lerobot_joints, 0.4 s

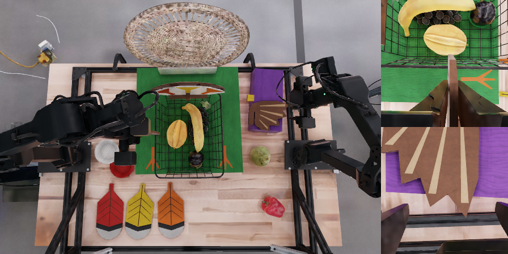R joints -80 70 50 -67 -13 -79, 180 -388 121, 0 22 -98, 100 -1 -1, 79. L joints 15 93 112 -87 5 13, 68 128 310, 1 -38 -93, -100 -1 -1, 6. Camera -2 -3 920, 13 -1 -99, 0 -100 1
{"right_j1.pos": -79.9, "right_j2.pos": 69.9, "right_j3.pos": 49.9, "right_j4.pos": -67.5, "right_j5.pos": -13.2, "right_j6.pos": -78.8, "right_grip.pos": 98, "left_j1.pos": 14.8, "left_j2.pos": 92.8, "left_j3.pos": 111.6, "left_j4.pos": -86.5, "left_j5.pos": 5.1, "left_j6.pos": 12.8, "left_grip.pos": 7}

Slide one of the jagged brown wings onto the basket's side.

{"right_j1.pos": -79.9, "right_j2.pos": 69.9, "right_j3.pos": 49.9, "right_j4.pos": -67.5, "right_j5.pos": -13.1, "right_j6.pos": -78.8, "right_grip.pos": 100, "left_j1.pos": 14.4, "left_j2.pos": 92.0, "left_j3.pos": 107.6, "left_j4.pos": -83.7, "left_j5.pos": 5.1, "left_j6.pos": 12.2, "left_grip.pos": 0}
